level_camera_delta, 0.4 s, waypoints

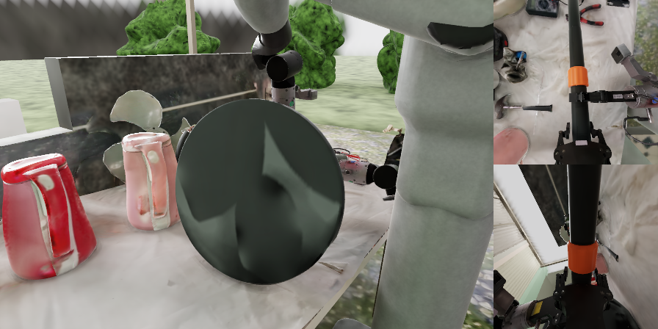R 136 318 854, -83 6 56, -11 96 -26, 61. L 100 297 793, 7 99 11, 82 1 -57, 49. Camera 473, 0 35 94, 100 1 0

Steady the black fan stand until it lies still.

R541501481501492501507 L500500500500500500515
